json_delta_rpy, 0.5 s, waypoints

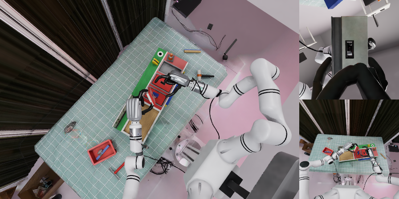R 427 -155 243, 24 97 -10, 93 -20 32, 84, tips -29 76 138, -43 146 153, -31 77 82, -45 76 74, -65 69 67. L 446 -75 268, -33 -93 -16, 83 -37 42, 63, tips 24 85 130, 45 137 147, 39 79 96, 49 70 65, 58 73 48. Camera 351 26 1123, 10 -11 -99, -77 -63 -1

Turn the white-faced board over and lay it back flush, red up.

{"right": {"position": {"x": 10.9, "y": 20.9, "z": 2.3}, "rotation": {"roll": 4.9, "pitch": 0.4, "yaw": -1.5}, "grip": 0.86, "thumb": {"thumb_x": 0.2, "thumb_y": 1.1, "thumb_z": -0.7}, "index": {"index_x": -0.1, "index_y": -0.6, "index_z": 0.1}, "little": {"little_x": 0.0, "little_y": 0.0, "little_z": -0.1}}, "left": {"position": {"x": 0.5, "y": 4.5, "z": 0.3}, "rotation": {"roll": -3.8, "pitch": 3.2, "yaw": 0.2}, "grip": 0.18, "thumb": {"thumb_x": 0.0, "thumb_y": -0.1, "thumb_z": 0.1}, "index": {"index_x": 0.0, "index_y": -0.1, "index_z": 0.0}, "ring": {"ring_x": -0.1, "ring_y": 0.0, "ring_z": -0.2}}}
